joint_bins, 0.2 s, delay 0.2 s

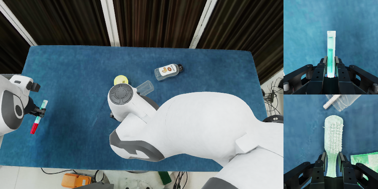R joints 12 22 25 -138 -22 157 14, 378 66 34, 1 1 -100, -5 -100 -1, 24. L joints 32 -1 -6 -156 -1 154 -11, 362 427 93, 0 -1 -100, -13 -99 1, 14. Camera 181 -6 873, 36 2 -93, 8 -100 1

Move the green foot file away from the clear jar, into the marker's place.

135 134 128 138 127 123 133 1 128 128 128 128 128 128 128 0
